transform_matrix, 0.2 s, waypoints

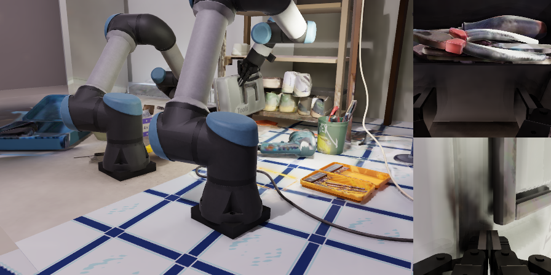R 591 243 250, -11 53 -84, 14 -83 -54, 1. L 600 508 67, 15 -85 -51, -98 -18 0, 59. Camera -586 -743 414, 68 69 -26, 71 -70 0
right matrix: 0.984 0.142 -0.106 0.591 0.177 -0.829 0.530 0.243 -0.012 -0.540 -0.842 0.250; gripper: 0.001
left matrix: 0.095 -0.984 0.154 0.600 -0.497 -0.181 -0.849 0.508 0.863 0.004 -0.506 0.067; gripper: 0.059

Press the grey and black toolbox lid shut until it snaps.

right matrix: 0.982 0.154 -0.105 0.589 0.186 -0.836 0.517 0.256 -0.008 -0.527 -0.850 0.255; gripper: 0.000
left matrix: 0.096 -0.983 0.154 0.600 -0.497 -0.181 -0.848 0.508 0.862 0.004 -0.506 0.067; gripper: 0.058
